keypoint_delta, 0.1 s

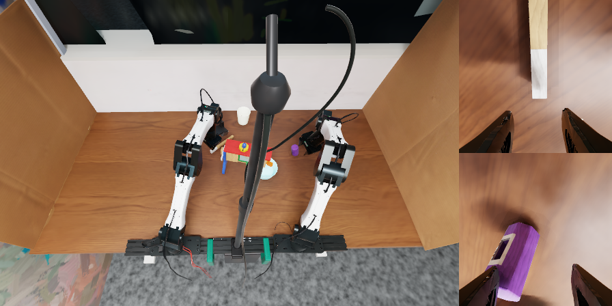R 375 923 625, -21 96 16, 39 23 -89, 49. L -89 937 651, -3 100 -1, 68 2 -74, 32. Camera 995, 1 84 55, 100 -1 0

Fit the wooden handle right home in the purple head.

R472479500515508498560501515 L500500500503501497497500503
